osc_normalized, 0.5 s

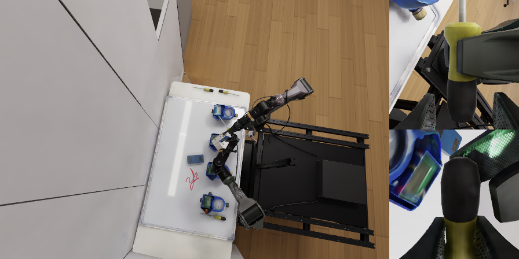R 177 -164 235, 62 54 -57, 35 46 82, 18. L 165 -127 239, -35 -79 -50, -43 -34 84, 38. Camera 342 119 1288, 4 -24 -97, -99 -16 0

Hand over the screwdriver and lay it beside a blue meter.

[0.000, 0.000, 0.000, 0.000, 0.000, 0.000, 1.00, -0.031, -0.063, -0.043, 0.000, 0.000, 0.000, 0.24]
